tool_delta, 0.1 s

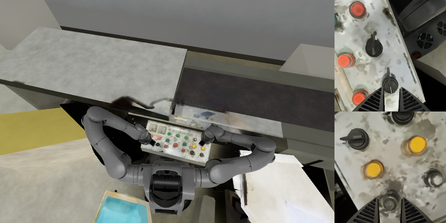R 320 1310 481, 7 99 14, -72 -4 69, 34. L -173 1291 470, 2 99 15, -58 13 -80, 22. Camera 1354, -1 86 51, 100 1 0

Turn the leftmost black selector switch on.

R503501485498499483502 L499498518500500500501
